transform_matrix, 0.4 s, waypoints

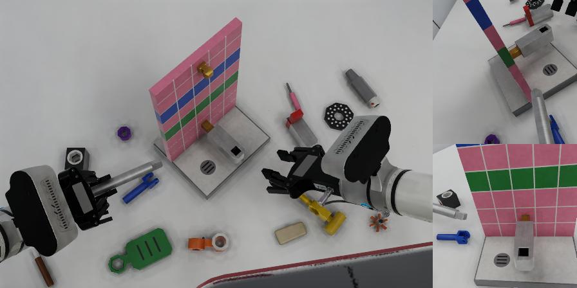R 338 -82 66, 48 56 -67, 67 -73 -13, 35. L 339 186 86, 44 -54 -72, -90 -25 -36, 15. Camera 100 55 831, 35 -6 -93, -16 -99 0
right matrix: 0.561 0.673 0.482 0.338 0.390 -0.728 0.563 -0.082 0.730 -0.128 -0.671 0.066; gripper: 0.035
left matrix: -0.013 -0.897 0.442 0.339 -0.805 -0.253 -0.537 0.186 0.594 -0.362 -0.719 0.086; gripper: 0.015

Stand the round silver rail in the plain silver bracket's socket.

right matrix: 0.559 0.676 0.480 0.338 0.392 -0.726 0.565 -0.082 0.730 -0.128 -0.671 0.065
left matrix: -0.189 -0.864 0.466 0.336 -0.845 -0.098 -0.526 0.168 0.500 -0.493 -0.712 0.107; gripper: 0.000
